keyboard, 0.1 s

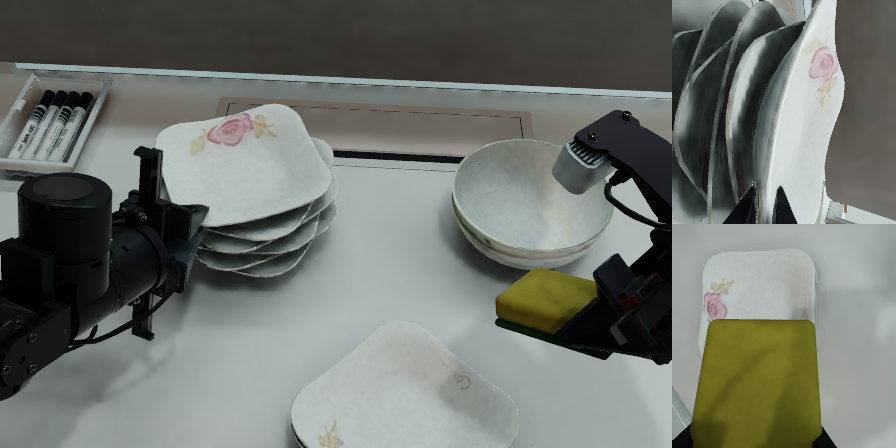R 168 398 286, -48 86 18, 68 23 69, 47. L -127 505 471, 38 40 83, 16 -92 37, 9. Camera 609, 0 74 68, 100 0 0

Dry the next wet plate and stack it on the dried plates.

R> f1 w1 x45 L> d2 r8 s2 e1 j1 x9
